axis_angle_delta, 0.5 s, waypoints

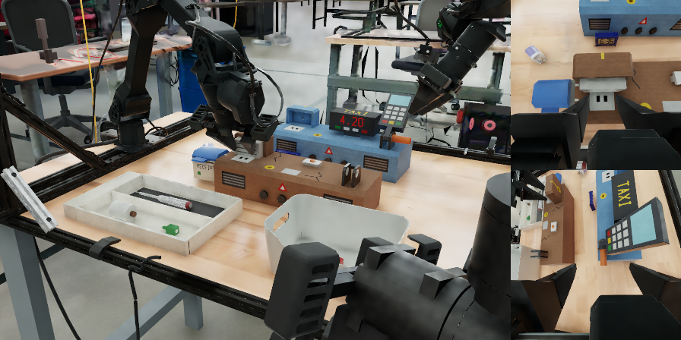R 162 -201 161, -20 50 -84, 96 -6 -27, 79. L -55 101 95, 50 -1 -87, -2 -100 0, 37. Camera -844 -372 426, 81 45 -38, 49 -87 -1

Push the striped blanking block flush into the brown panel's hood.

right position: 0.0 0.0 0.0; rotation: 0.87 -0.46 0.18 0.8; gripper: 8.0
left position: 1.2 0.1 0.0; rotation: 0.22 0.91 0.35 0.5; gripper: 3.6
